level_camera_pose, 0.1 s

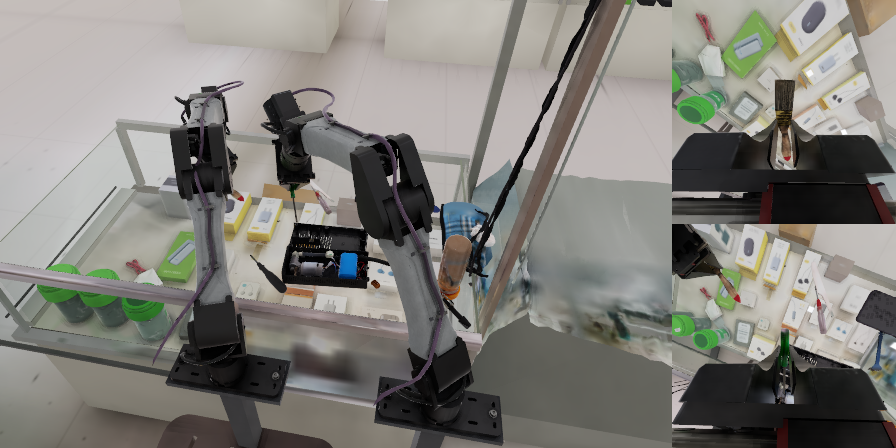R -99 654 813, -17 78 61, 98 8 18, 12. L -300 748 939, -22 94 25, 75 0 66, 19. Camera 774, 0 69 72, 100 0 0
R475663453483578561598508518012 L425687485478594525575500566019

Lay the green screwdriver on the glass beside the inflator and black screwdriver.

R475663453483578561598508518000 L425686486479594528577498564000
